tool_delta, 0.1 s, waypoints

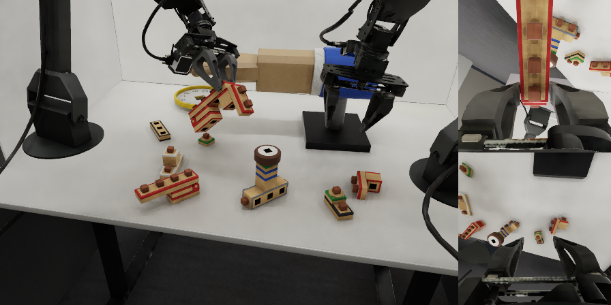R 230 314 639, -16 99 4, 99 16 -1, 66. L -11 263 707, 36 62 -70, 69 32 65, 31. Camera 476, 0 52 86, 100 0 0

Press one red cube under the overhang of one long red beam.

R499536529490498511501 L523490488488509502469
